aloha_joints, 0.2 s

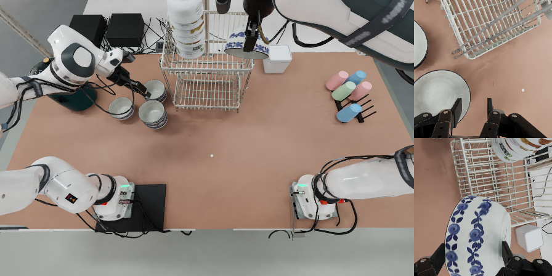R joints 3 6 54 -71 -20 82 -24, 403 -107 585, 30 -4 -95, 93 -20 30, 77. L joints -33 -16 19 -140 -31 125 33, 423 321 284, -6 -51 -86, -47 -74 48, 40. Camera -55 18 936, 36 1 -93, -1 -100 -2
[-0.580, -0.288, 0.334, -2.450, -0.548, 2.189, 0.574, 0.44, 0.053, 0.100, 0.951, -1.242, -0.354, 1.438, -0.421, 0.86]

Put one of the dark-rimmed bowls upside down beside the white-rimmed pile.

[-0.543, -0.222, 0.317, -2.394, -0.419, 2.176, 0.501, 0.44, 0.025, 0.064, 0.941, -1.366, -0.399, 1.598, -0.510, 0.42]
